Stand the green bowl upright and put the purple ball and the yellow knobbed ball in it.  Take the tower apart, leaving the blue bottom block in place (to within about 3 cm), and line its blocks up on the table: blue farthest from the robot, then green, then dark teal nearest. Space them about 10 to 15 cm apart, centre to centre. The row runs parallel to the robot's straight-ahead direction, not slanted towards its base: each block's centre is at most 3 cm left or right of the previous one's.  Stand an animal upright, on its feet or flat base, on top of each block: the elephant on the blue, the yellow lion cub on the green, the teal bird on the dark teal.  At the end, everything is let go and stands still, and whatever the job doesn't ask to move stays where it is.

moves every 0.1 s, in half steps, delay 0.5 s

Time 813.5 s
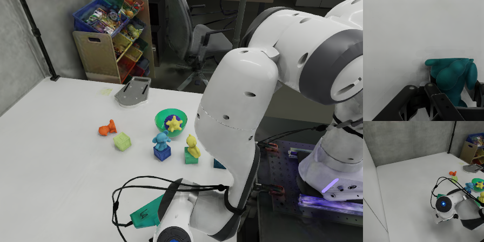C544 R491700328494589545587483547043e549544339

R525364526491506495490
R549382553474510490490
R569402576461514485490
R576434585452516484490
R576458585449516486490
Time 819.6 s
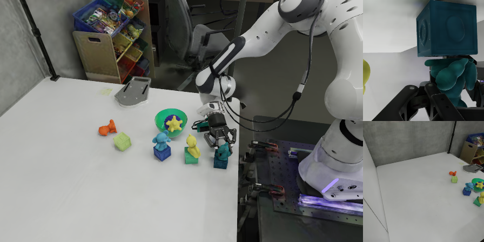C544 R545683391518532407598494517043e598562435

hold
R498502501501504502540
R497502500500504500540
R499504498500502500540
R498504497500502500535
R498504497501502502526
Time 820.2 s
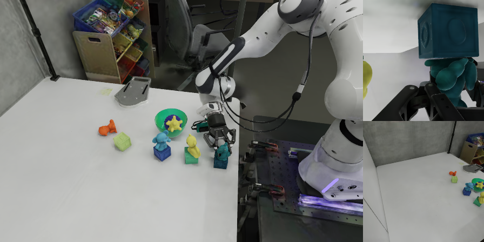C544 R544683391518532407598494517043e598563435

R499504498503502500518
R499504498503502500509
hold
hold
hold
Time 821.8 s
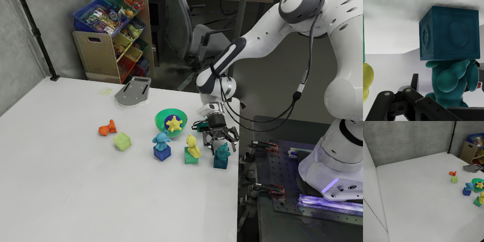C544 R544684391516533407599495515085e599563435

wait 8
R496492521
R492484539
R486468574
R483454602
R480430612
R479414610
R482406585e512488499
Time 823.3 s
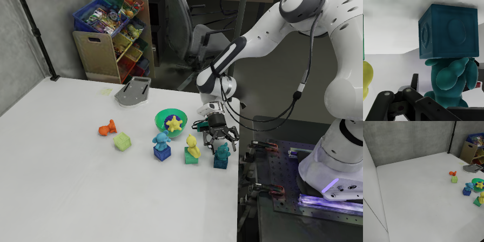C544 R544683392516534407599494515085e599562435

R484404561494500499500e513482497
R487422535493500501500
R493440521493500501500
R496462511493500501500
R496478505492500499500
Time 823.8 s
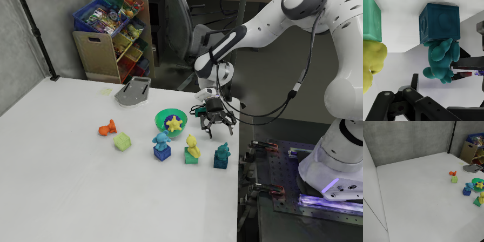C544 R541672410516536408599494515085e600559434

R495484504492502499500
R494488502493502501500
R492488503493502501500
R492488503493502501500
R492488503493502501500
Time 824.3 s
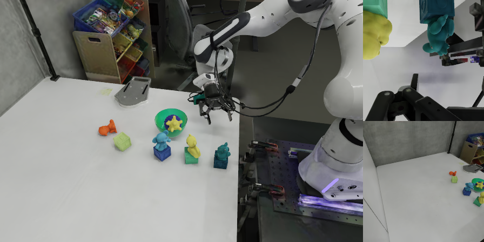C544 R540663414517536408599494516085e602555433

R492488503493502501500
R492488503493502501500
R492490503493502501500
R492496503
R494500502
R494504499
R493506498
R495506496
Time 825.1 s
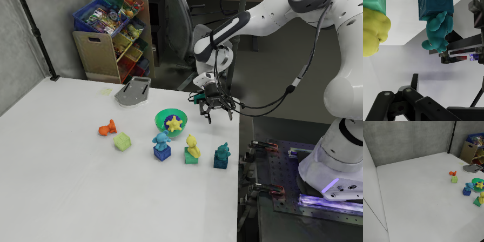C544 R540661415517534408599494516085e602555433

R495506496
R493506498
R494506499
R494506499
R494506499
R494506499
R495506496
R496506498
R496504498
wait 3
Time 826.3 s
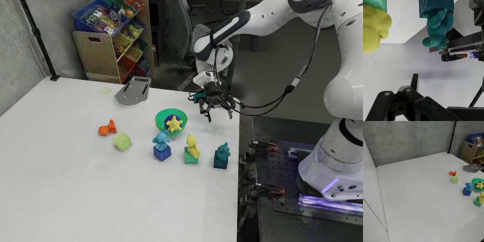C544 R540661415517534407599494516085e602555433

hold
hold
hold
hold
hold
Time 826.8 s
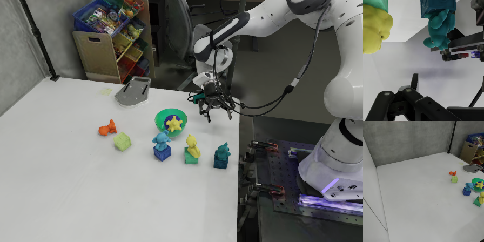C544 R540661415516533407599495515085e602557434

done
